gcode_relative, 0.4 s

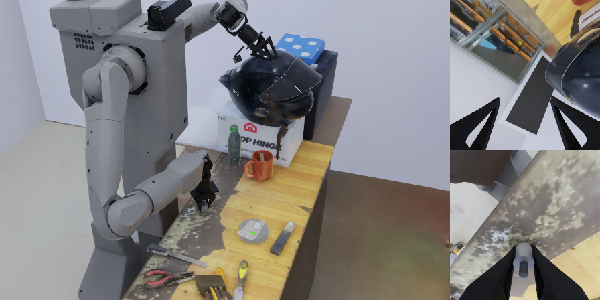R 255 -66 16, 0 0 -100, 73 68 0, 30. L 415 223 535, 78 1 -62, -40 78 -49, 89. Camera 855 -1446 1308, -29 77 -56, 94 35 0

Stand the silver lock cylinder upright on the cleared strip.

T1 G91 G1 X1.9 Y1.1 Z1.1 A0.0 B0.1 C-0.1 S55.8
T2 G91 G1 X0.0 Y0.0 Z0.0 A0.0 B0.0 C0.0 S88.4
